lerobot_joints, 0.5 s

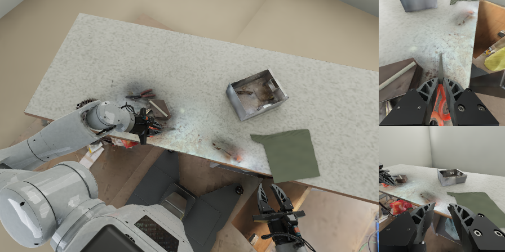R joints -45 22 -3 -138 61 -19 3, 301 -213 139, 70 58 -42, 64 -77 0, 33. L joints 142 -36 -116 -130 -20 37 -40, 268 237 23, 36 -44 -82, -77 -64 0, 10. Camera 181 9 757, 23 17 -96, 58 -82 -1
{"right_j1.pos": -45.5, "right_j2.pos": 22.4, "right_j3.pos": -3.3, "right_j4.pos": -138.2, "right_j5.pos": 61.2, "right_j6.pos": -18.8, "right_j7.pos": 2.7, "right_grip.pos": 42, "left_j1.pos": 141.8, "left_j2.pos": -35.6, "left_j3.pos": -115.8, "left_j4.pos": -130.3, "left_j5.pos": -20.4, "left_j6.pos": 37.2, "left_j7.pos": -39.7, "left_grip.pos": 12}

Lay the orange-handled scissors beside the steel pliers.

{"right_j1.pos": -45.5, "right_j2.pos": 22.4, "right_j3.pos": -3.3, "right_j4.pos": -138.2, "right_j5.pos": 61.2, "right_j6.pos": -18.8, "right_j7.pos": 2.7, "right_grip.pos": 43, "left_j1.pos": 140.9, "left_j2.pos": -35.5, "left_j3.pos": -113.5, "left_j4.pos": -128.8, "left_j5.pos": -20.0, "left_j6.pos": 36.1, "left_j7.pos": -38.6, "left_grip.pos": 0}
